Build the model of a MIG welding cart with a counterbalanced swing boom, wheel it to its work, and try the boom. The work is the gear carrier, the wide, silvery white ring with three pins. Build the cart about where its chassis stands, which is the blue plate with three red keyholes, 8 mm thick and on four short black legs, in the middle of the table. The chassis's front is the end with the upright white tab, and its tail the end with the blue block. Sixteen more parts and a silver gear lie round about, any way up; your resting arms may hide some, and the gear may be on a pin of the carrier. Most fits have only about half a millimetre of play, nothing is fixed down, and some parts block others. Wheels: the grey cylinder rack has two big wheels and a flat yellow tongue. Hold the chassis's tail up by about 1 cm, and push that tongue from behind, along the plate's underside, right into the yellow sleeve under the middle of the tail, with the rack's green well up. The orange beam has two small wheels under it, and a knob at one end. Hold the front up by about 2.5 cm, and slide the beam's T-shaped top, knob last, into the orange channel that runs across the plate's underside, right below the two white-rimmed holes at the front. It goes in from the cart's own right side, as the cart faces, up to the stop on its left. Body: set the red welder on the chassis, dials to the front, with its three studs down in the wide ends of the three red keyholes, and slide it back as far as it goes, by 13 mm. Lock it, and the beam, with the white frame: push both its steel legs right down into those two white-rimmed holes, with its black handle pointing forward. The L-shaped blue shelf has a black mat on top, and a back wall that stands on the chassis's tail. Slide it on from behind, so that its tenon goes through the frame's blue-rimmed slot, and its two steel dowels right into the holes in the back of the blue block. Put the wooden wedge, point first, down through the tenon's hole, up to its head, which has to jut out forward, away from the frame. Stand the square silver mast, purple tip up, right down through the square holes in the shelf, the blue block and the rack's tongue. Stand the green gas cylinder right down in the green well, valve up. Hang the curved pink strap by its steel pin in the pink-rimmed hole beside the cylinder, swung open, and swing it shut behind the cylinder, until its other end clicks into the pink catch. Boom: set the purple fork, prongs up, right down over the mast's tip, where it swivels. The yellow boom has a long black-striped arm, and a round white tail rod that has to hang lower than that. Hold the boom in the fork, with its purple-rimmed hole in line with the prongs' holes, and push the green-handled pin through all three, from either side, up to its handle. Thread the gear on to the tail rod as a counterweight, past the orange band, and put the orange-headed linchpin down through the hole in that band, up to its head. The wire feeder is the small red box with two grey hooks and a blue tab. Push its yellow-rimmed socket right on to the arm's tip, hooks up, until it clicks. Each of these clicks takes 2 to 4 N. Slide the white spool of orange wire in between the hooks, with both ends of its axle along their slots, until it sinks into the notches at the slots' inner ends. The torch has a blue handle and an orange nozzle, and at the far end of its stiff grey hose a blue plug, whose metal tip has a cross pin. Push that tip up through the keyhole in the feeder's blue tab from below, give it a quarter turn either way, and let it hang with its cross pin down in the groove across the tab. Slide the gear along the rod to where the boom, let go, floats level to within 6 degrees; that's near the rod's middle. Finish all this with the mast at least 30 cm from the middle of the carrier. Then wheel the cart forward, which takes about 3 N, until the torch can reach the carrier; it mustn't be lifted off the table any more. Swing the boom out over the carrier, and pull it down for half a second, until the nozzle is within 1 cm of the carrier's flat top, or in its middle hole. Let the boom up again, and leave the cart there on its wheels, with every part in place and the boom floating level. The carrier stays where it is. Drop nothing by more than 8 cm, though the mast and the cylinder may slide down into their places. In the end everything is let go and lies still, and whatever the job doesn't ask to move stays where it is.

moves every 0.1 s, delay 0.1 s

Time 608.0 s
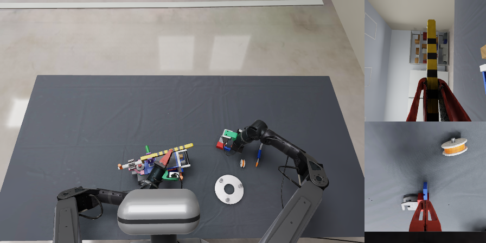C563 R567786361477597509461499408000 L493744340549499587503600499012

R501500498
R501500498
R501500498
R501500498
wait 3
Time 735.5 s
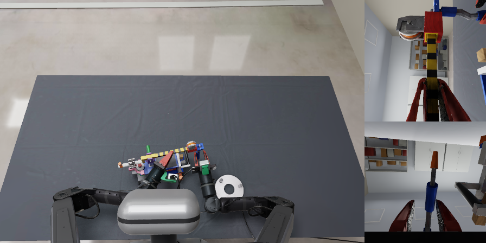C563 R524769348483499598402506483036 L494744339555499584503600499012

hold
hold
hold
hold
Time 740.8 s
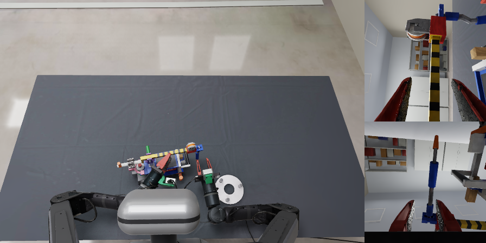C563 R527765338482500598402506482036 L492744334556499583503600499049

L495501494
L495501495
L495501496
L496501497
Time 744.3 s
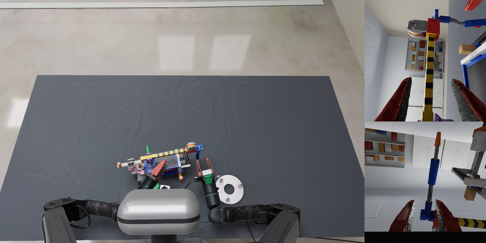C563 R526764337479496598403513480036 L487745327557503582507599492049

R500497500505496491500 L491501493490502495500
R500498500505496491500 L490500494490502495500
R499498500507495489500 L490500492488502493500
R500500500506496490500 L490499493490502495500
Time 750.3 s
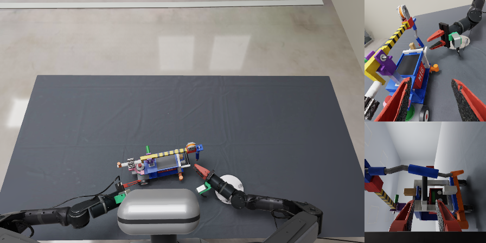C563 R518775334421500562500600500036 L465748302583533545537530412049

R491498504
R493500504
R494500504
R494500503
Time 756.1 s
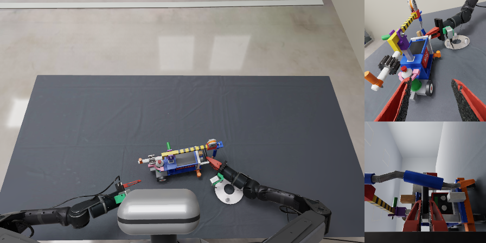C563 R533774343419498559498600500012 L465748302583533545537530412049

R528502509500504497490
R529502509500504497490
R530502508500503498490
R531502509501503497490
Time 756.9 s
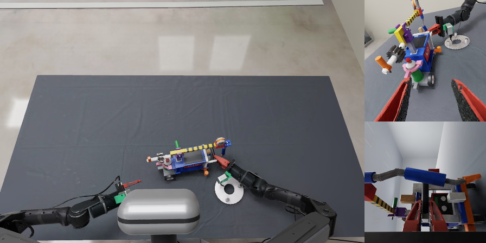C563 R542774345419498559497600500012 L465748302583533545537530412049

R527502508500503497490
R524502507500503497490
R523502507500503497490
R522502507500503498490
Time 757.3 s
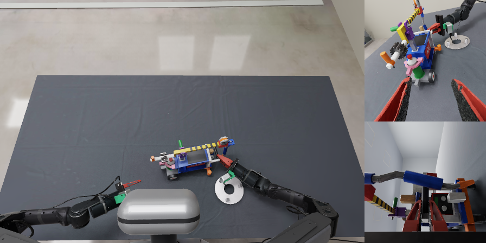C563 R545774346419498559497600500012 L465748302583533545537530412049

R522502507500503497490
R522502506500504497490
R522501506500504498490
R521502506500503498490
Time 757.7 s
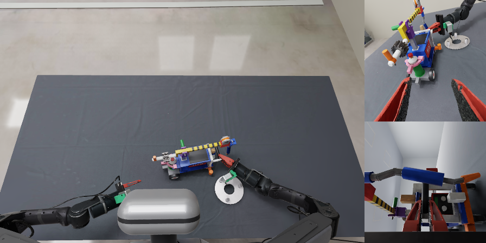C563 R547774346419498559497600500012 L465748302583533545537530412049

R521502506500503497490
R521502507500503497490
R521501506500503498490
R521502506500503498490
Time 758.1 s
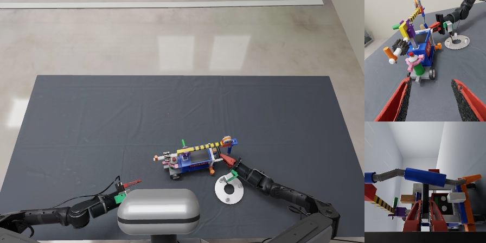C563 R549774347419498559497600500012 L465748302583533545537530412049

R520502506500504497490
R519502506500504497490
R518501506500503498490
R518501506499503498490
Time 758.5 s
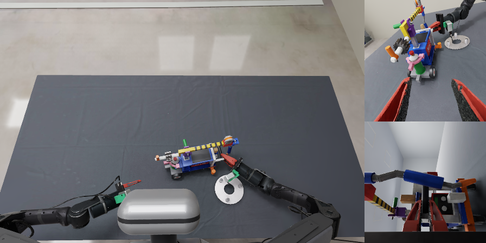C563 R550774347419497559497600501012 L465748302583533545537530412049

R519502506500503497490
R519501506500503497490
R519501506500503498490
R519501506500503498490
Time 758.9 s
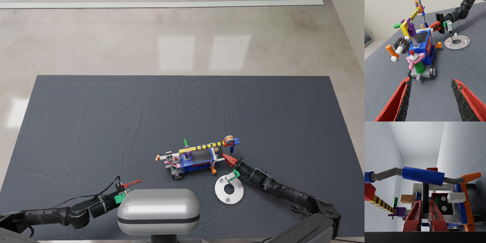C563 R551774347419497559497600501012 L465748302583533545537530412049

R519502506500503497490
R519502506500504497490
R519501505500504498490
R519501505499503498490
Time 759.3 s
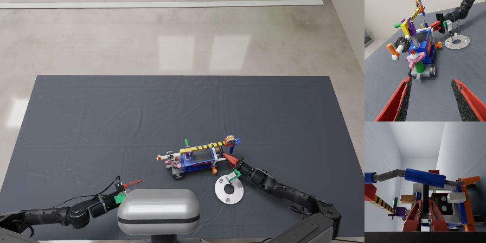C563 R552774347419497559497600501012 L465748302583533545537530412049

R518502505499503498490
R518502505500503497490
R517501505500503497490
R516501505499503498490
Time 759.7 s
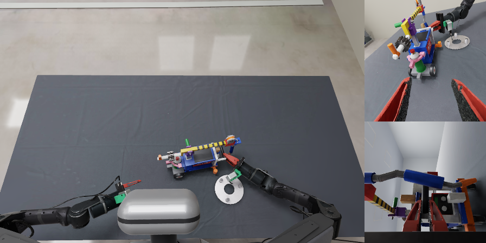C563 R553774347419497559497600501012 L465748302583533545537530412049

R516501505499503498490
R514501504500503498490
R511501504500503498490
R505501502
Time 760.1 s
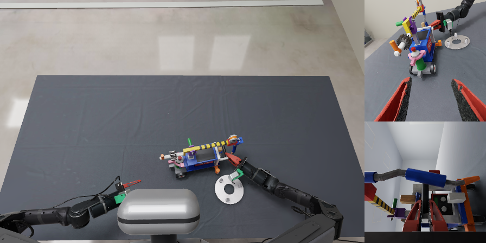C563 R555774348420498560498600500012 L465748302583533545537530412049

hold
R498501501
R497501501
R497501500
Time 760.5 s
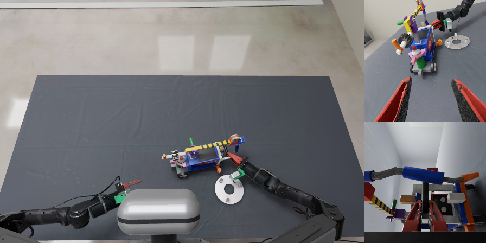C563 R557774349421499561499600500012 L465748302583533545537530412049

R498501500
R498501500
R497501500
R498501500
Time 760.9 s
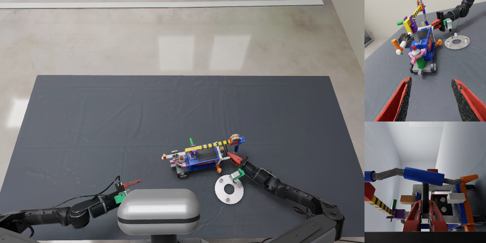C563 R557774349421499561499600500012 L465748302583533545537530412049

R498501500
R498501500
R497501500
R497501500
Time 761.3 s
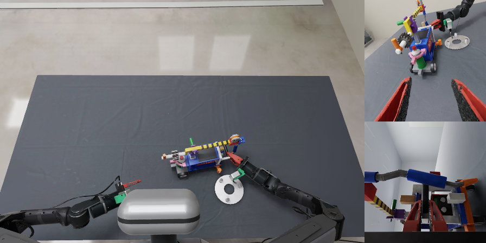C563 R557774349421499561499600501012 L465748302583533545537530412049

R498501500
R498501500
R497501500
R497501500
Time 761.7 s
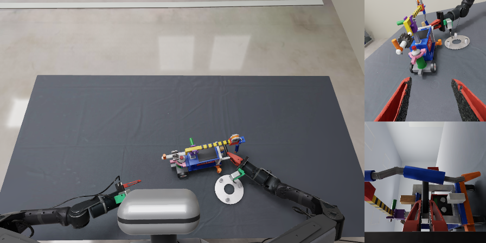C563 R557774349421499561499600501012 L465748302583533545537530412049

R497501500
R497501500
R497501500
R497501500
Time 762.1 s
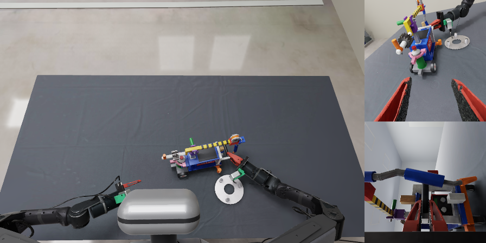C563 R557774349421499561499600501012 L465748302583533545537530412049

R497501500
R497501500
R497501500
R497501500
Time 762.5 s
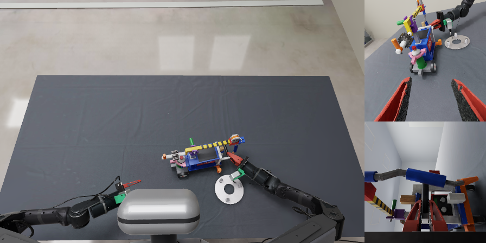C563 R557774349421499561499600501012 L465748302583533545537530412049

R497501500
R497501500
R497501500
R497501500
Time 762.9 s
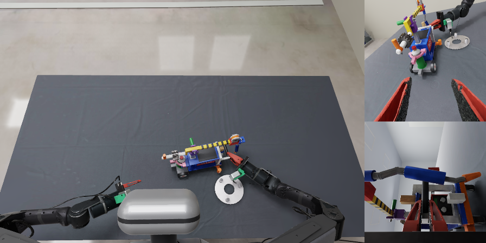C563 R557774349421499561499600501012 L465748302583533545537530412049

R497501500
R498501500
R497501500
R497501500
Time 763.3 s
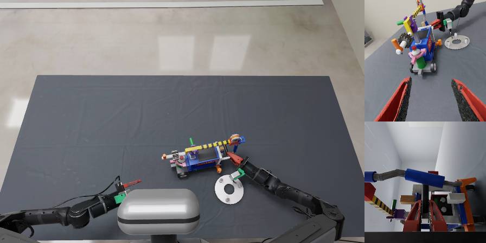C563 R557774349421499561499600501012 L465748302583533545537530412049

R497501500
R497501500
R497501500
R498501500
R497501500
R497501500
R497501500
R497501500
R497501500
R497501500
R497501500
R497501500
R498501500
R497501500
R497501500
R497501500
R498501500
R497501500
R497501500
R497501500
R497501500
R498501500
R497501500
R497501500
R498501500
R497501500
R497501500
R497501500
R497501500
R497501500
R497501500
R497501500
R497501500
R497501500
R498501500
R497501500
R497501500
R497501499
R497501500
R497501500
R497501500
R497501499
R497501499
R497501500
R497501500
R497501499
R497501500
R497501500
R497501500
R497501500
R498501500
R497501500
R497501499
R497501499
R497501500
R497501500
R497501499
R497501499
R497501500
R497501500
R497501499
R497501499
R497501499
R497501499
R497501500
R497501500
R497501499
R497501499
R498501500
R497501500
R497501499
R498501499
R498501500
R497501499
R497501499
R497501500
R498501500
R498501499
R498501499
R497501499
R498501500
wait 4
R500500499
R501500499
R500500499500499500525
R499500499500499500525
R498499498500499500519
R494495496
R494494495502498502500
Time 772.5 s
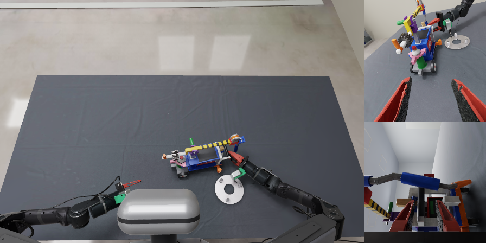C563 R559776350422502562502600499035 L465748302583533545537530412049

R495495496
R496497497
R502498494
R508498491
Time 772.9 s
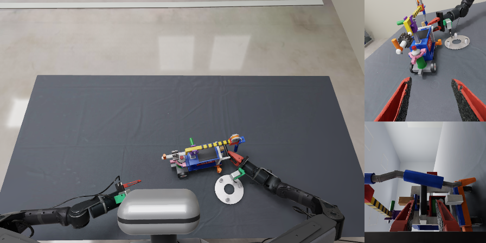C563 R558775349421500562501600501035 L465748302583533545537530412049

R512499491
R512498491
R511495491
R512493491
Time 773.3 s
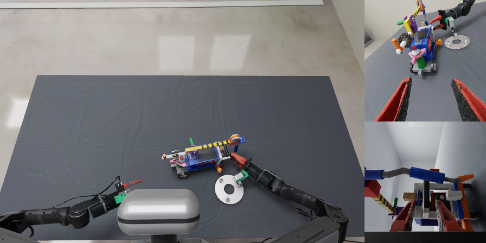C563 R561773346421500561500600501035 L465748302583533545537530412049

R508496494
R507479491
R508461486
R512449486
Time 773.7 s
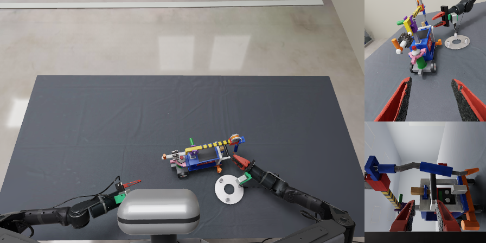C563 R563768342420499560500600501035 L465748302583533545537530412049

R513448489
R509447490500501500505
R508447490500501500505
R508446490
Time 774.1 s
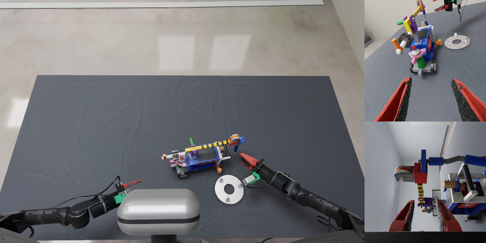C563 R566748338420500561499600500038 L465748302583533545537530412049

R507446490
R505466494
R504487498
hold
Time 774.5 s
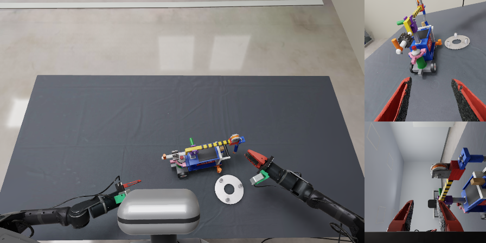C563 R568732335421499562500600501039 L465748302583533545537530412049

hold
hold
R500501502
R502501509497502500500
R505501520493505501500
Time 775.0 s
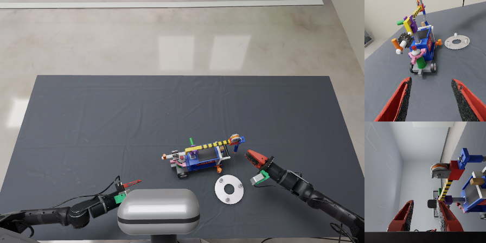C563 R568732335421500562500600499039 L465748302583533545537530412049

R508499530490508502500
R509498537488509502500
R510497541486510503500
R510494543484510504500
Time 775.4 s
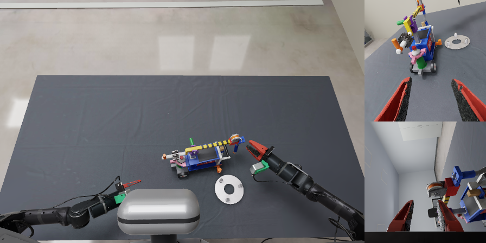C563 R571733345428508568498599486039 L465748302583533545537530412049

R508491542481510506500
R506487540481510506500
R503484535479509507500
R500480529478508507500
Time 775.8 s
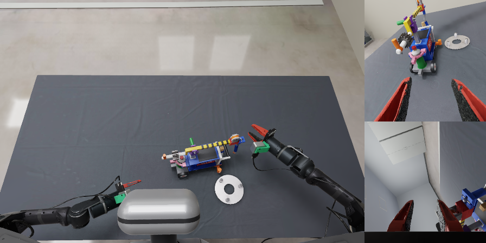C563 R575731360438524575487591460039 L465748302583533545537530412049

R496476523478507507500
R492473516479506507500
R489470509480504507500
R488469502480503506500
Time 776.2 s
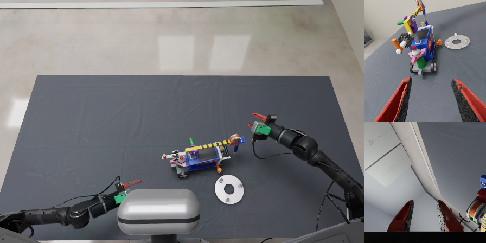C563 R575725368443543570472570435039 L465748302583533545537530412049

R488469497481502504500
R488470493484501503500
R489472491487500503500
R491476491489499502500
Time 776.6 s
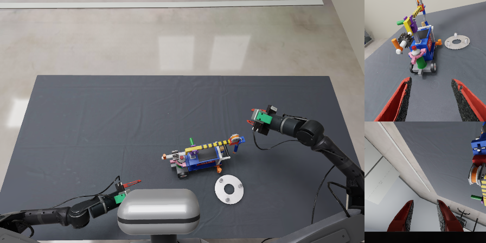C563 R570713366442558557465545418039 L465748302583533545537530412049

R494481493492500501500
R496488496496500501500
R498494499
R500498501
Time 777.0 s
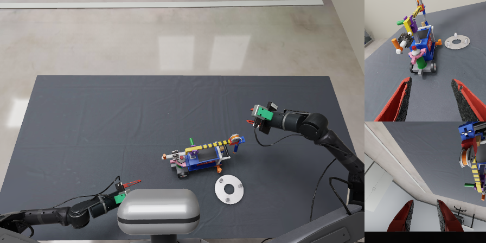C563 R568708363441563551465537414039 L465748302583533545537530412049

R500498501
R500498501
hold
hold
hold
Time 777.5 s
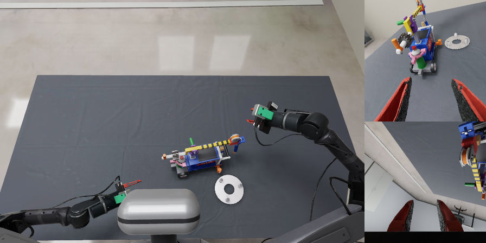C563 R568707363440562550465536414039 L465748302583533545537530412049

hold
R496505500498498498500
R486519497493493492500
R473536493488487485500
R463549487484481480500
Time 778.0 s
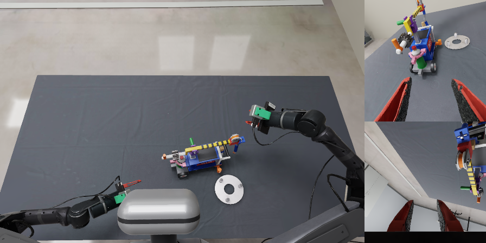C563 R566711362443570543472533410039 L465748302583533545537530412049

R459554482481478478500
R461551479481477477500
R466544479483477479500
R473533481487481484500
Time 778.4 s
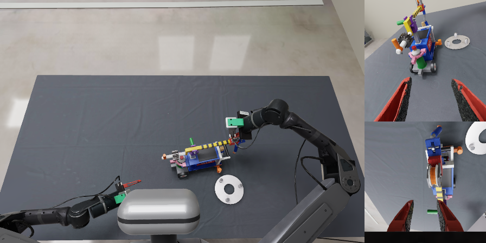C563 R553731354461592508507512401039 L465748302583533545537530412049

R482520488492488490500
R491509495497494496500
R498503500
R501502500
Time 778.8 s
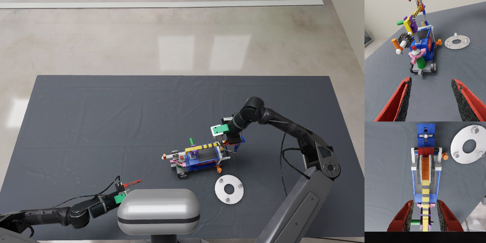C563 R546737350472596494522501403039 L465748302583533545537530412049

R502502500
R502502500
R501502500
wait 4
R500505499
R499509499
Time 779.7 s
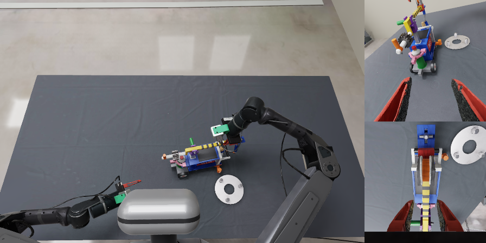C563 R547738350472596494522501403039 L465748302583533545537530412049

R498511499
R496509498
R496508498
R497506498
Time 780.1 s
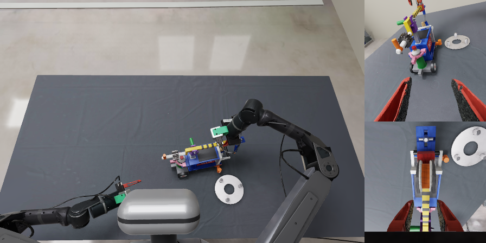C563 R547741350473596494522501403039 L465748302583533545537530412049

R497506498
R497506499
R497506499
R496505499
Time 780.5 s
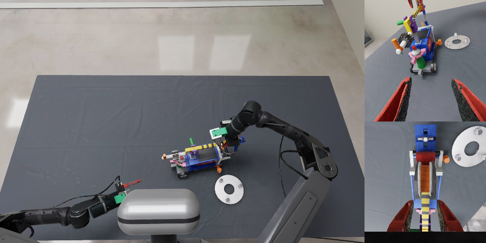C563 R546744350473596494522501403039 L465748302583533545537530412049

R496504499
R496504499
R497503499
R497503499
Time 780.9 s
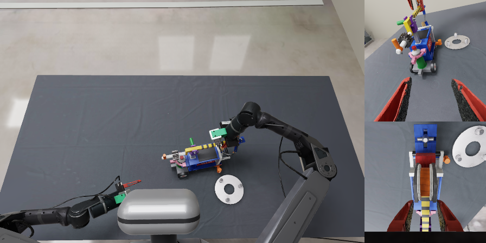C563 R546746350473596494522500402039 L465748302583533545537530412049

R497503499
R497503498
R496503498
R496502499
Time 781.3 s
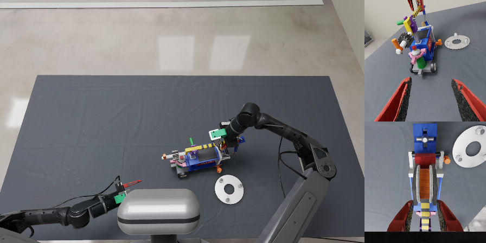C563 R546747350473596494522500402039 L465748302583533545537530412049

R497502499
R497502499
R497502499
R496502499
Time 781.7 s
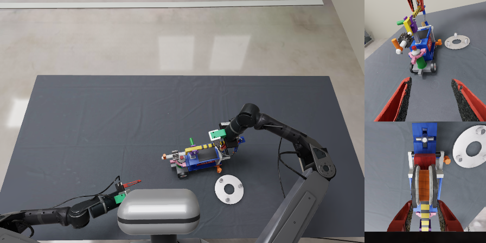C563 R546748350473596494522500402039 L465748302583533545537530412049

R496502499
R496503499
R496503499
R496502499
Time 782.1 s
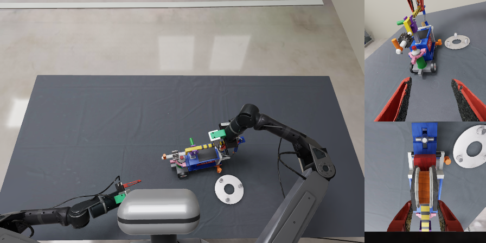C563 R546749350473596494522501402039 L465748302583533545537530412049

R496501499
R496500499
R496500499500500500461
R497500499500500500461
